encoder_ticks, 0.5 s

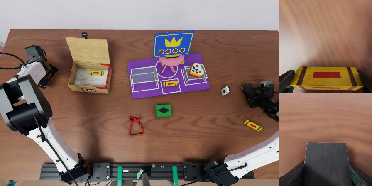R joints -53 131 67 7 -53 -50, 377 -529 13, 84 22 -50, 25 -97 -1, 44. L joints 24 129 88 -25 -18 -36, 437 511 23, 21 45 -87, 90 -43 0, 72. Camera 67 36 793, 35 -1 -94, 0 -100 1
1451,3540,2809,2130,1440,1477,44,2318,3520,3049,1768,1839,1637,72

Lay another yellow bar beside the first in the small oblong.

1450,3515,2816,2096,1438,1468,0,2318,3502,3058,1742,1838,1640,30
